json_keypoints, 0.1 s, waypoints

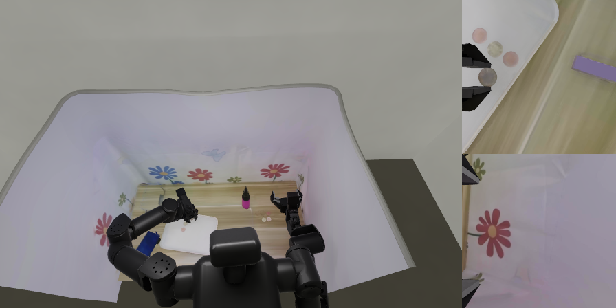R 402 -271 305, 95 -2 -30, -1 -100 4, 107. L 381 221 44, -1 0 -100, 38 -92 0, 25. Camera -113 5 1388, 57 -2 -82, -6 -100 -2
{"right": {"points": [287.5, -268.1, 340.8, 402.5, -207.4, 302.1, 401.4, -333.9, 307.7]}, "left": {"points": [381.9, 222.0, 164.2, 389.6, 200.8, 44.2, 372.6, 242.2, 44.2]}}

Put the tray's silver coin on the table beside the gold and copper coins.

{"right": {"points": [287.4, -268.0, 340.4, 402.5, -207.3, 302.0, 401.4, -333.8, 307.7]}, "left": {"points": [382.0, 216.6, 168.3, 388.3, 200.1, 48.5, 375.3, 231.0, 48.2]}}
